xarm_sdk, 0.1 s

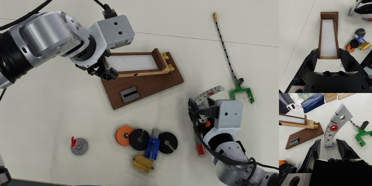R 293 -131 41, 85 31 -42, 21 -94 -26, 41. L 319 71 128, 18 -31 -93, -87 -50 0, 52. Camera 59 -22 681, 35 4 -94, 12 -99 0
right.set_servo_cartesian([292.7, -131.4, 40.8, -148.6, -60.3, -15.4])
right.set_gripper_position(436)
left.set_servo_cartesian([318.9, 71.4, 127.7, -179.8, -20.8, -60.0])
left.set_gripper_position(553)

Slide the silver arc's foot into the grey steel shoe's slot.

right.set_servo_cartesian([295.4, -131.3, 43.6, -148.2, -61.2, -15.8])
right.set_gripper_position(122)
left.set_gripper_position(440)
